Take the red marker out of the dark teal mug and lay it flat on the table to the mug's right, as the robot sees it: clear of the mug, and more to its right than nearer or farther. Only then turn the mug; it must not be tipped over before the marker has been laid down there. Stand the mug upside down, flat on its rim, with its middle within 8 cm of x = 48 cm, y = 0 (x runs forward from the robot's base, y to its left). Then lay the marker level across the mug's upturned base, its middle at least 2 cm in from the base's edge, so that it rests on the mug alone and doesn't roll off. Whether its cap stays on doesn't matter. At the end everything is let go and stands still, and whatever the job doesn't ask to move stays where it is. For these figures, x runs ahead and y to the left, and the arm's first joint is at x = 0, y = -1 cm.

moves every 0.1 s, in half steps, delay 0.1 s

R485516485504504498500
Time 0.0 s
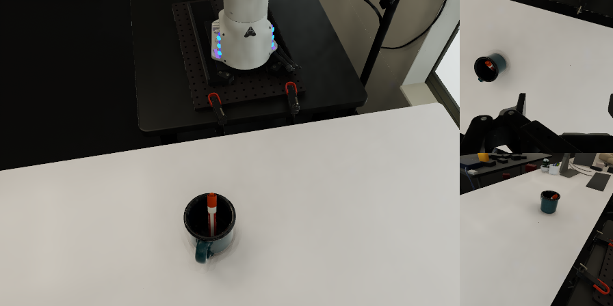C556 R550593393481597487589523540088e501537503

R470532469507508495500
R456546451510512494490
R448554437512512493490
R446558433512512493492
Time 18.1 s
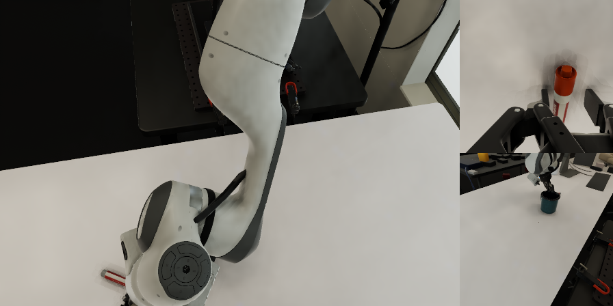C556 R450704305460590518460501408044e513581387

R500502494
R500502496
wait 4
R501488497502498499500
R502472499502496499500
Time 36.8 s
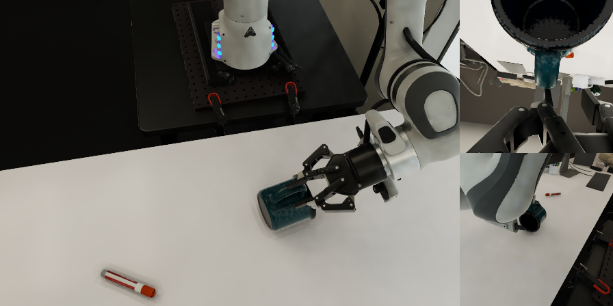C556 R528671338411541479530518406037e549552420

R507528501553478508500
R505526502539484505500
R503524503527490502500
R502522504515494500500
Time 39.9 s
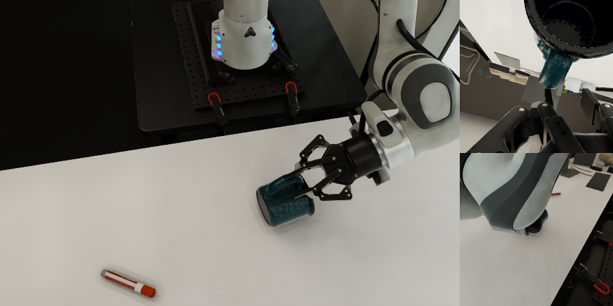C556 R527671344411539475535521408037e548549422

R498540520458506476500
R500544520472502479500
R501546517483498481500
R502548514493496483500
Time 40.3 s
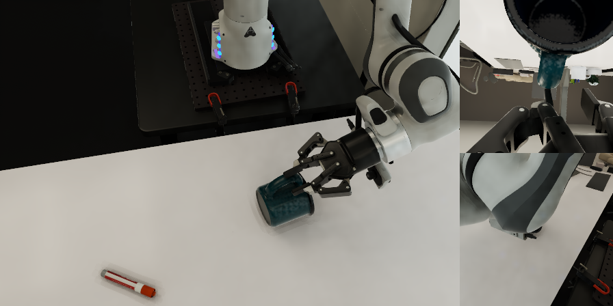C556 R527670345412537472532503405037e548548424

R503548512498496484500
R503548512500496485500
R505548511500496485500
R505548511500496485500
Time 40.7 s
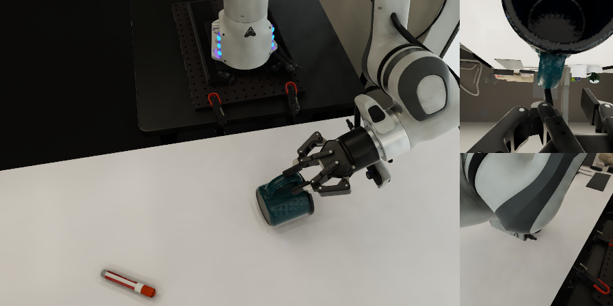C556 R527670345412538471532502405037e548548424

R505548511502494484500
R505548511502494484500
R505548511502494484500
R505548511502494484500
R505548511502494484500
R505548511501494487500
R500500500500500500500
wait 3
R500508500
R500514500
R506516489514492503500
R512520476528486506500
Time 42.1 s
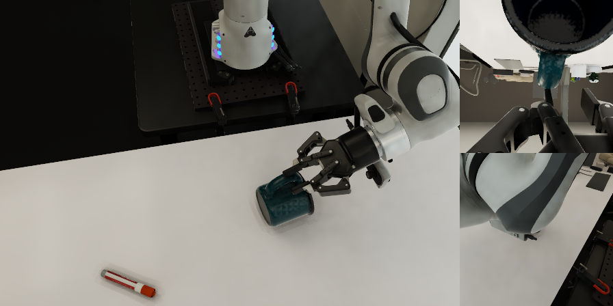C556 R527670345412537471532503405037e548548424

R516522465541480509500
R520524459545478509500
R514522466534482508500
R513522469533482506500
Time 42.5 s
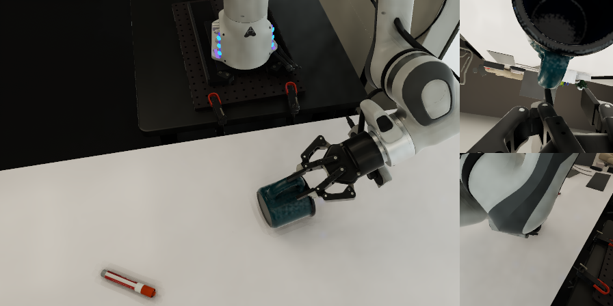C556 R529671342412537470539520410037e549549423

R512522471530484505500
R511522474530484505500
R510520476525486503500
R508522482532482504500
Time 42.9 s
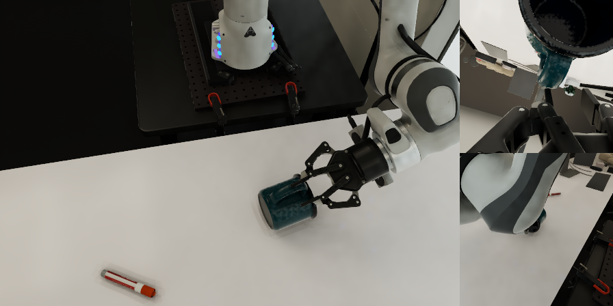C556 R531672338412538470543535417037e550551421

R505524487539478505500
R505526491544474508505
R506526493547472509505
R505526496549472508506
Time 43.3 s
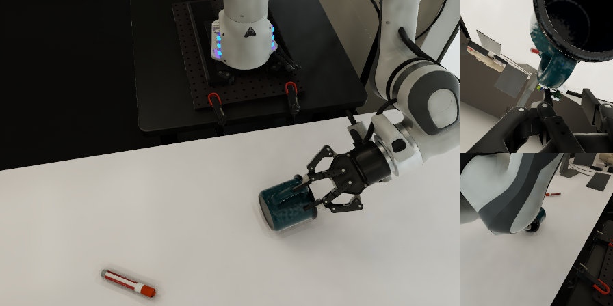C556 R532673338413539469549552430043e550552420

R504524498550472510500
R502522499536478504500
R499518498522486502500
R499514498513490499500
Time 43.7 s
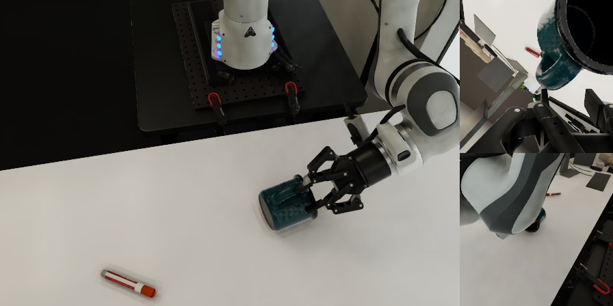C556 R532675338414541469551566445044e549552419

R499514498507492497500
R498514496506494498500
R498514496505494496500
R497514497505494496500
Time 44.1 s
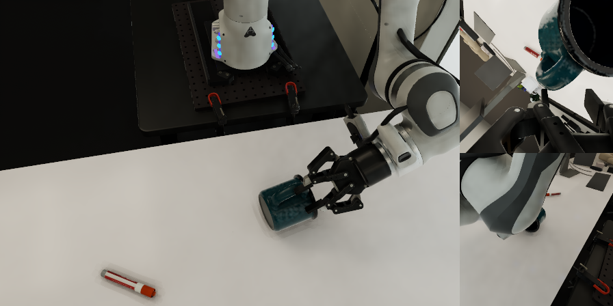C556 R533675338414541469552567447044e549552419

R497512497505494496500
R497512497505494496500
R497512499505494496500
R497512499505496496500
R497512499503496497500
R497512499503496497500
R497500499503496497500
R497488499503496497500
R491482495503496497500
R484476494503496497500
R484476494503496497500
R485478495503494497500
R490478496503494497500
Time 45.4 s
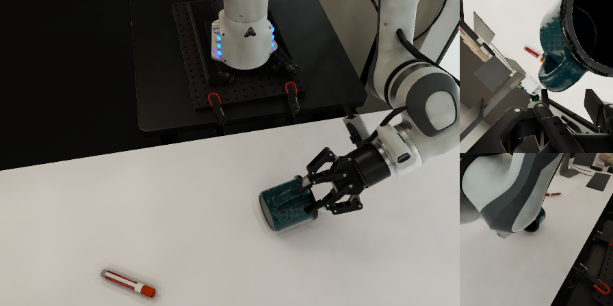C556 R532674337414542469552567447044e549552419

R490478498504494498500
R490478498504494498500
R490478498504494498500
R490478498504494498500
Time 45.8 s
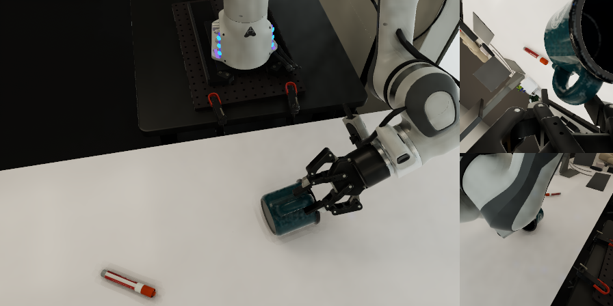C556 R532675337415542469552567447044e549552419

R491478499502494499500
R491478499502494499500
R491478499502494499500
R491478499502494499500
R491478499502494499500
R491478499502494499500
R491480499
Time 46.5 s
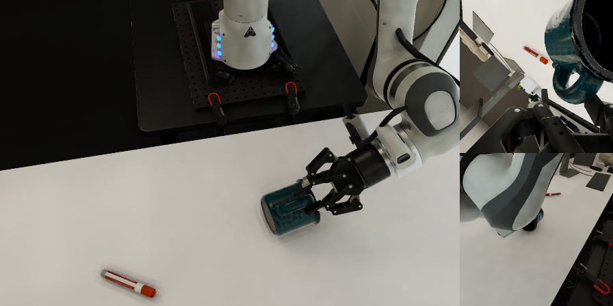C556 R532674337415542468553567448044e548551419

R492484501
R494492502
R496496502
hold
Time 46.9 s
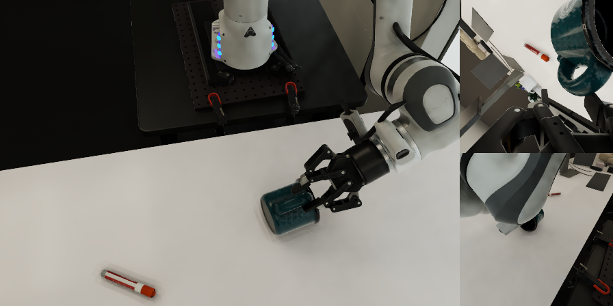C556 R531672337415543468553567449044e546549420

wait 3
R499504503494504496500
R497506508486508493500
R495508515474514489500
R494510522463520485500
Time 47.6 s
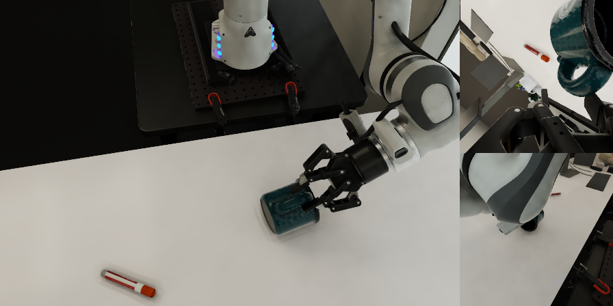C556 R530672337416543468554564445044e546549420

R494512526456524483500
R494512528454526482500
R495510530452526483500
R497510529452526483500
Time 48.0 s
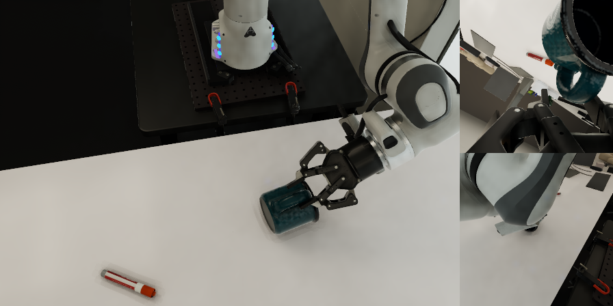C556 R529674340416543468551546427044e546548421

R497508529451526481500
R497508529451528481500
R496506528451528481495
R496504526453528481495
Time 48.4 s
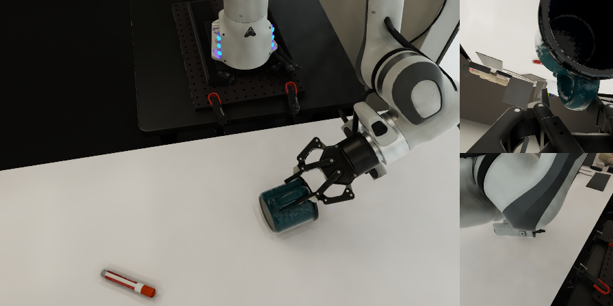C556 R528675344416543468545523413043e545548422

R497504523464526476494
R496502521472524470500
R496498517488518462500
R495494515501514456500
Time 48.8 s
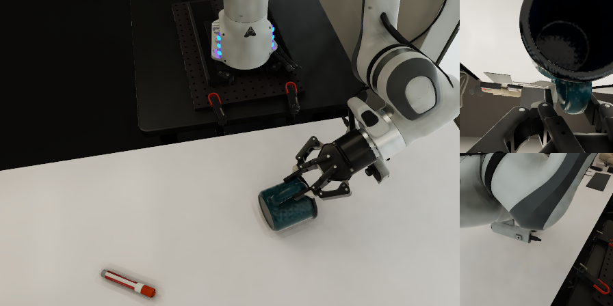C556 R529677345419549468539504408037e542545424

R495492513510512450500
R492490512515510448500
R492490512517508447500
R494492511518506449500
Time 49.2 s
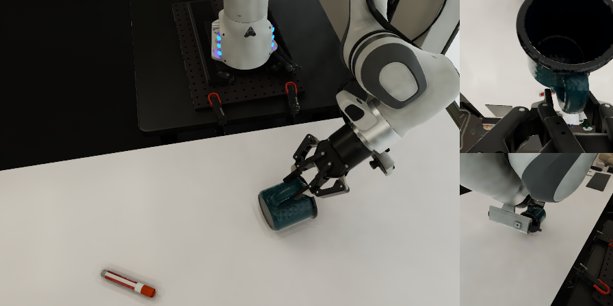C556 R528677345433570474536500407037e533539427

R496494512520504448500
R498496512520504448500
R498498510520504448500
R497498508518504449500
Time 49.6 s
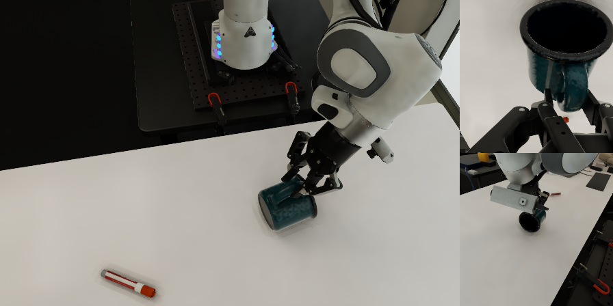C556 R528676346455588483536500407037e523534431

R497500508519504451500
R498502505519504451500
R500502504519504451500
R502504504519504451500
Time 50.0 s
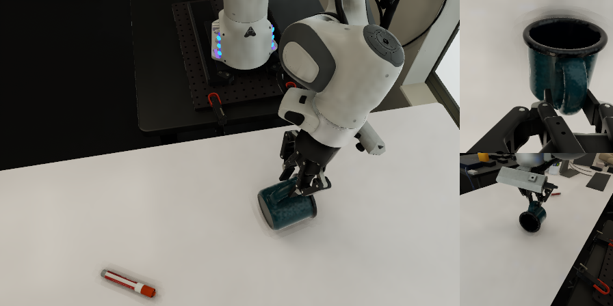C556 R528676347479598492535500406037e517533433

R503506503518502449500
R505506502520502448500
R504508500520502448500
R506508500521502450500
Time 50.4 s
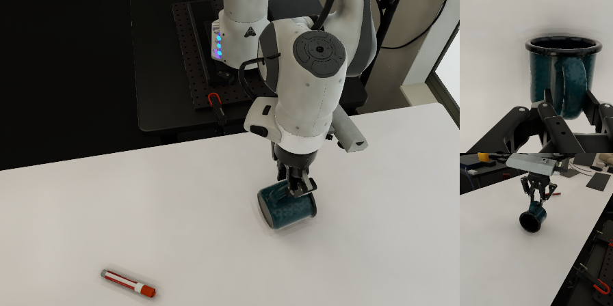C556 R527676348506600501535499406037e513533432

R511510495522502450500
R515512489524502449500
R517516484524502449500
R518520482523502447500
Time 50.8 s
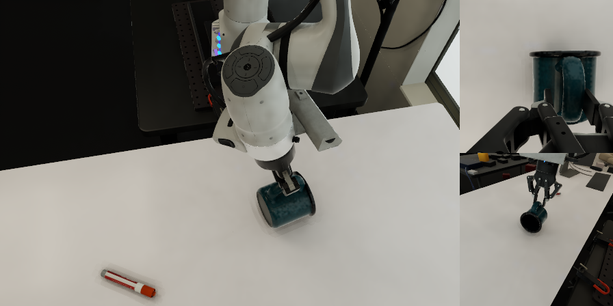C556 R526676350530595510535499406037e510534429

R519522479521502452500
R519522479519502457500
R519520479516502470500
R521516478511502480500
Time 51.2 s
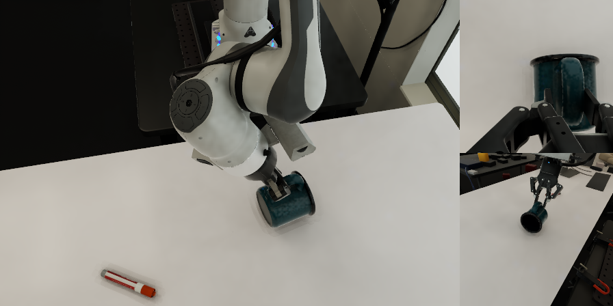C556 R525677350547587517535499406037e507537423

R524510479508502488500
R525506481507504491500
R524504484505504491500
R520504485506504493500
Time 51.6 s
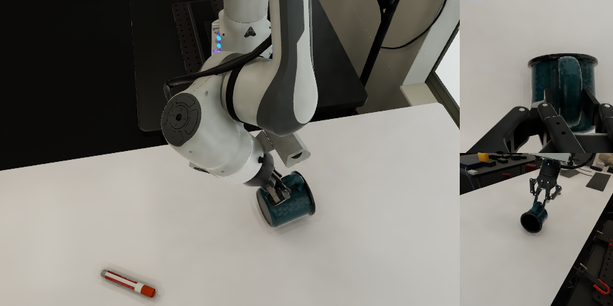C556 R526678349549585518536499407037e506538421

R518506486506504493500
R516506487506504493500
R516506487506504493500
R516506487506504493500
R516506487506504493500
R516506487506504493500
R514506488506504493500
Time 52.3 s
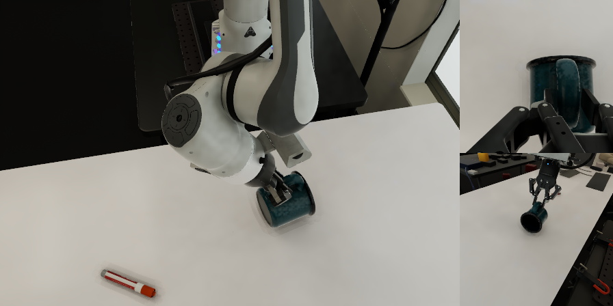C556 R527678348550585518536499407037e506539420

R510508492505504496500
R504506494
R503502497
hold
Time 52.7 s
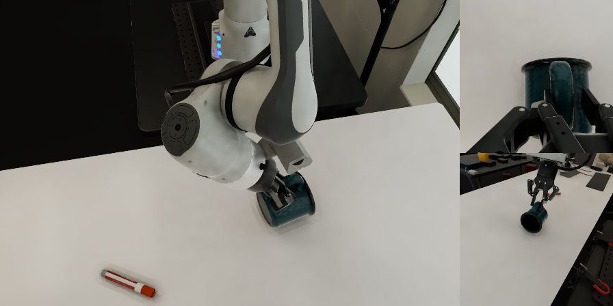C556 R528679347552583519535500406037e506540418

hold
hold
hold
R500500500502500499462
R500500500503500501462
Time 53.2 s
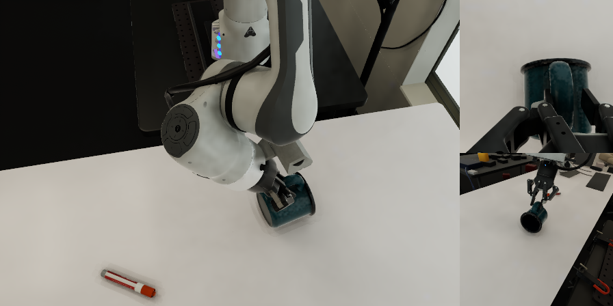C556 R528679347552583519535500406035e506540418

R500500500501500502465
R498502501501502502474
R498502501501502502476
R498502501501502502476
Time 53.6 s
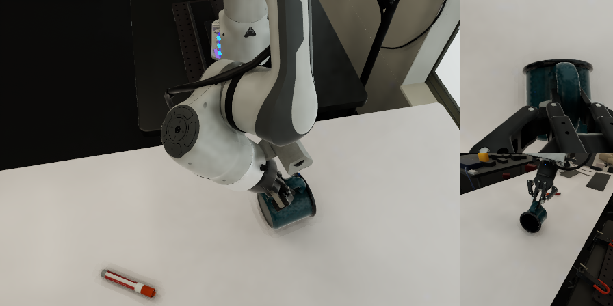C556 R528679347552583519535500406023e506540418

R498502501501502502476
hold
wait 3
R501494502498500505490
R502484504498500510490
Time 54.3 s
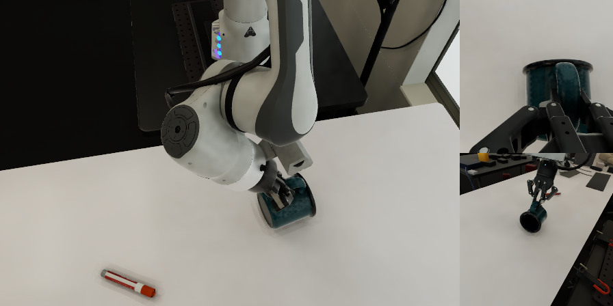C556 R528679347552583519534500406023e506540418

R507476506493500520490
R511468506487500531490
R515466511483500544490
R518464518479502550490
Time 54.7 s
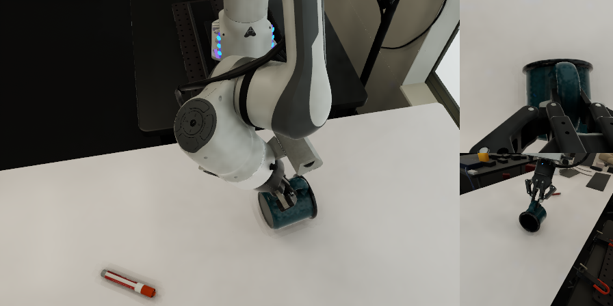C556 R530678346543589517532502405023e509538421

R520466522478502552490
R518468523477502553490
R516470524478502552490
R513474521478502550490
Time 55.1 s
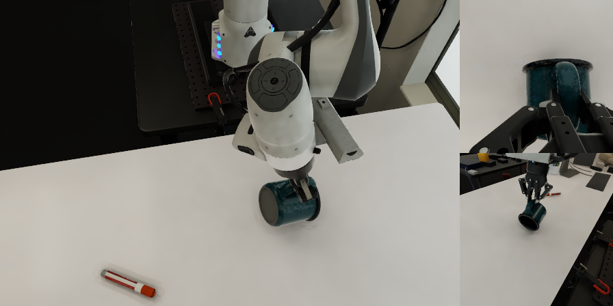C556 R534676347520598510531503405023e514534428

R513478516477502549490
R514480512477502549490
R515484509477502549490
R516486506479500548490
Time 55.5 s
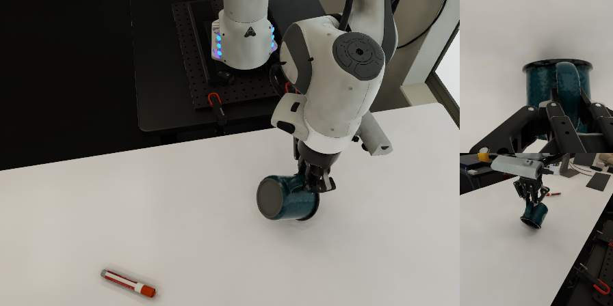C556 R537676349489599500528503404023e518533432

R515492505479500548490
R512498502482500551490
R511506495483500553490
R512512486483500553490
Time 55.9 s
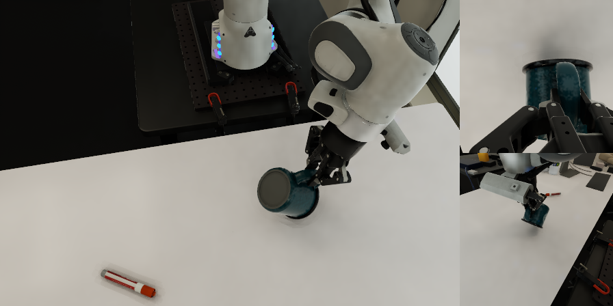C556 R539677352467594493526501403023e522534432

R511518480483500553490
R510522476484500554490
R509526475484500556490
R509528475485500554490
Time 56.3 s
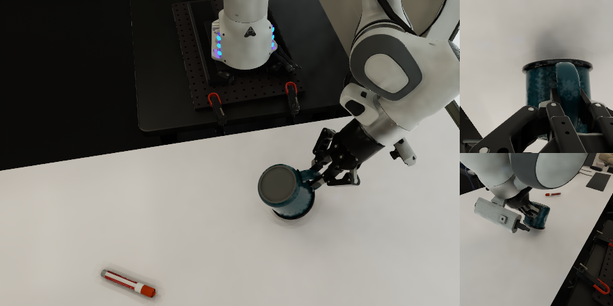C556 R541682353441580487523501403023e533540426

R509520475489498541490
R506516474491496536490
R502508473492496532490
R500502474493496531490
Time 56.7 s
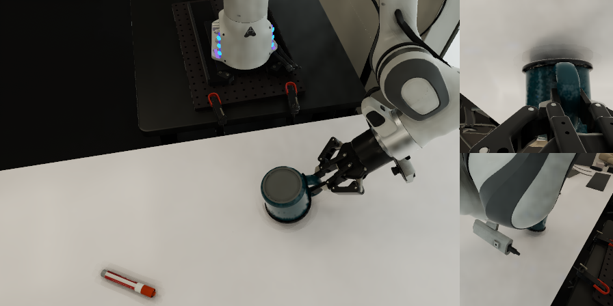C556 R542687353427567485521500402023e544548420

R502502478494496528490
R502502480494496528490
R503502481494496526490
R503502481494496526490e554546499
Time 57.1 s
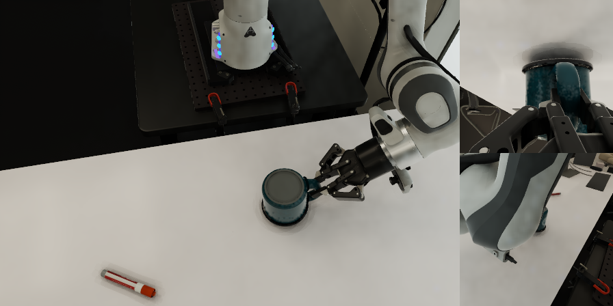C556 R542690352420558484520500402023e550554418

R501496482498496520490e543532504
R502490484500496515490
R502486490502498510490
R500482496502498506490
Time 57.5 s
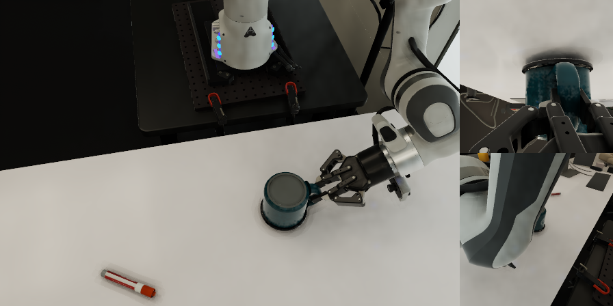C556 R542692350416552481521499402023e555559418

R499482498
R498482501
R500482500
R500482500
R500482500
R500482500
R500482500
R500482500
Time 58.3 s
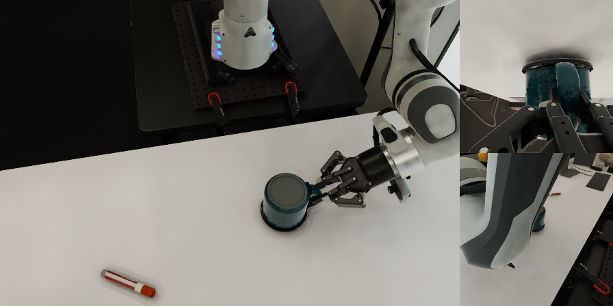C556 R542691350416551481521498402023e556559418

R501486502
R501488502
R499492503
R499494503
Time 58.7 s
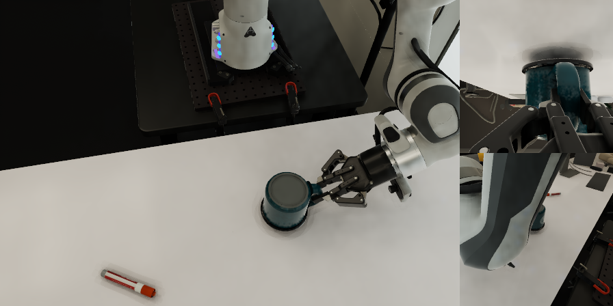C556 R542690349415550481522499402023e556559418

R499494503
R499494503
R499494503
R499494503
R499494503
R497496503
R497498503
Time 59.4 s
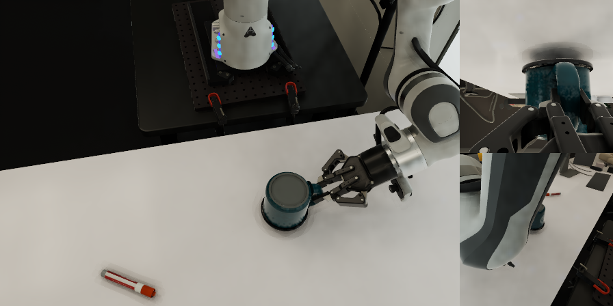C556 R543690349415550481522500402023e556559418

R498500505
R496500506
R496502506
R496504506
R496508506
R496514506
R496520506
R496526506e518516501
R498532505e522520502
R499534503
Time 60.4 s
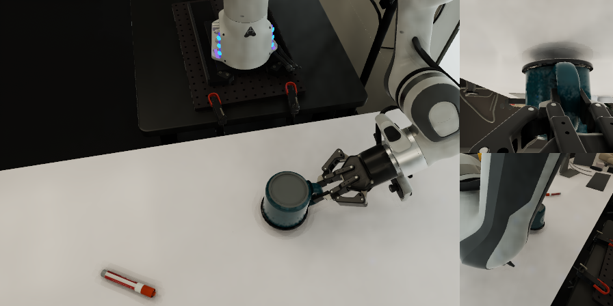C556 R542690350415550482521500402023e556559418

R500536500
R499532498499500498528
R500528496499500498527
R500524496499500498528
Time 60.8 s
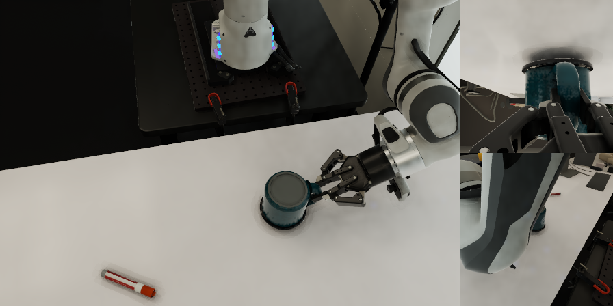C556 R542691350415549482522501402027e558560419

R503526497499500498520
R506526498499500498511
R506528498
R506528498
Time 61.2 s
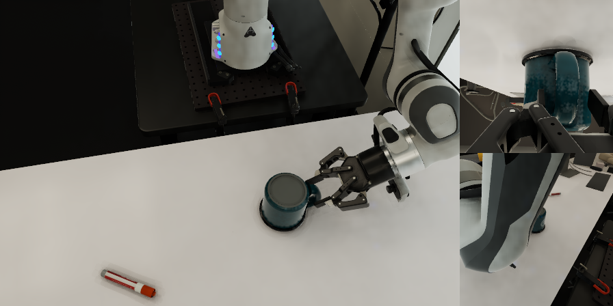C556 R542691350415549481522501402051e558560419

R504528498
R504528498
R504528498
R504528498
R504528498
R504526498
R505524496
R505518496
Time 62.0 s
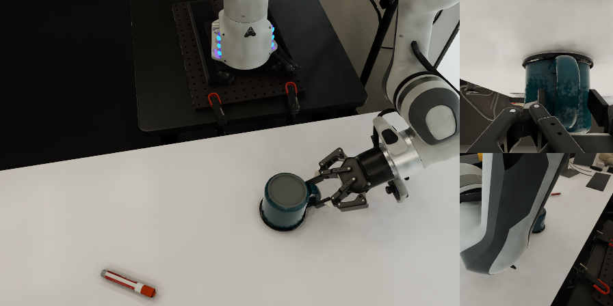C556 R542692350415549482522501402051e558561418

R505514496
R503510497
R504510498
R504510498
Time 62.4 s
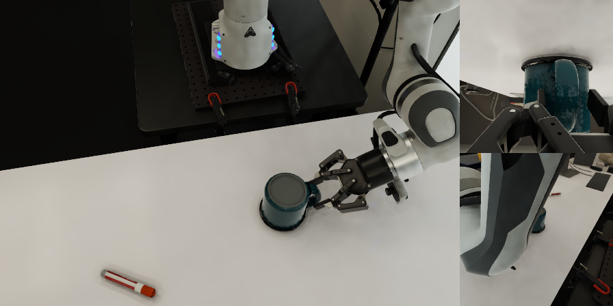C556 R542693350414548482522501402051e559562418

R504510498
R504510498
R502510499
R502508499
R500506500
hold
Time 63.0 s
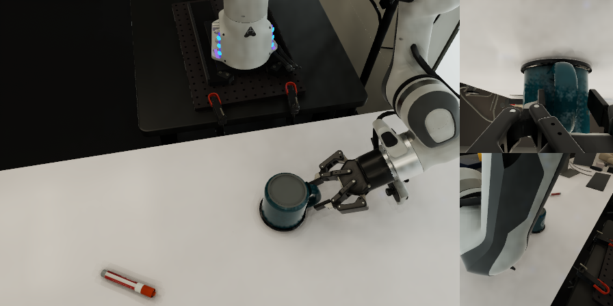C556 R542694350415549482522501402051e559562418

hold
hold
hold
hold
hold
